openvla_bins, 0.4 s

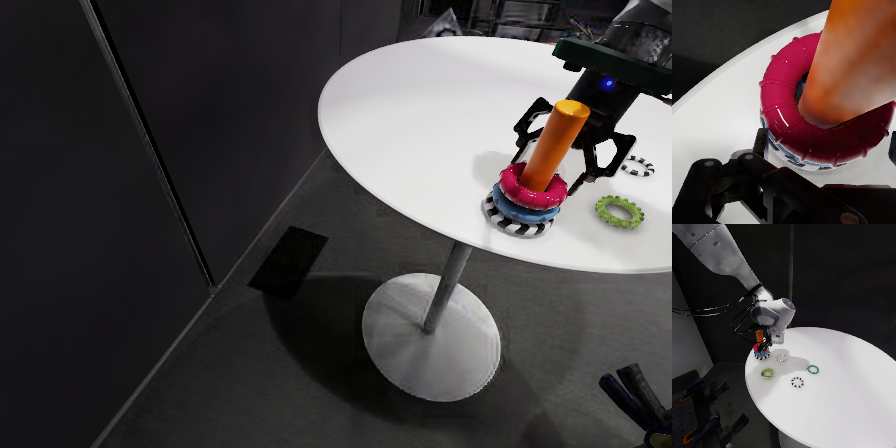R 316 -67 556, -40 82 42, -62 -57 53, 88. Camera 414, 1 -69 -73

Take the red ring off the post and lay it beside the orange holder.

128 129 128 126 129 128 130
